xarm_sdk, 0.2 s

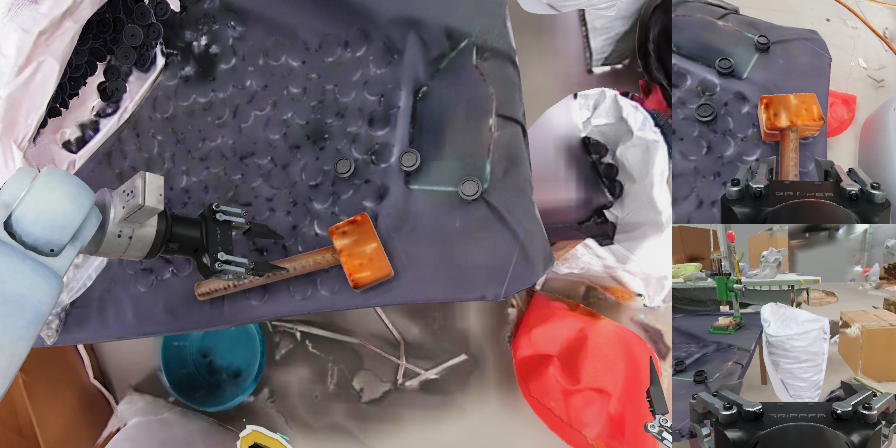R 424 -197 127, 96 16 -23, 16 -99 -3, 103. L 526 295 92, -5 -55 -83, -96 -21 20, 43. Camera 448 -3 859, 14 27 -95, 3 -96 -27
right.set_servo_cartesian([424.0, -196.5, 126.6, -173.7, -76.3, 3.1])
right.set_gripper_position(850)
left.set_servo_cartesian([526.1, 294.6, 92.4, 166.3, -30.9, -70.2])
left.set_gripper_position(353)

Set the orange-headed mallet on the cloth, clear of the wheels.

finish()
